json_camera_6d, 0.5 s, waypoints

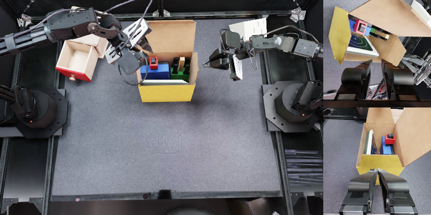R 144 -139 866, -81 19 55, -4 -96 27, 0. L -38 -165 807, 57 20 80, 74 -55 -38, 15. Camera 1010, -1 -29 -96
{"right": {"position": [0.144, -0.139, 0.866], "rotation": [-0.584, -0.200, -0.787, -0.036, -0.962, 0.271], "gripper": 0.000}, "left": {"position": [-0.038, -0.165, 0.807], "rotation": [-0.367, -0.807, 0.462, 0.738, -0.555, -0.384], "gripper": 0.015}}

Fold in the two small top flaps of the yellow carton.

{"right": {"position": [0.144, -0.139, 0.866], "rotation": [-0.584, -0.201, -0.786, -0.035, -0.962, 0.272], "gripper": 0.000}, "left": {"position": [-0.075, -0.146, 0.795], "rotation": [-0.468, -0.524, 0.711, 0.512, -0.817, -0.265], "gripper": 0.007}}
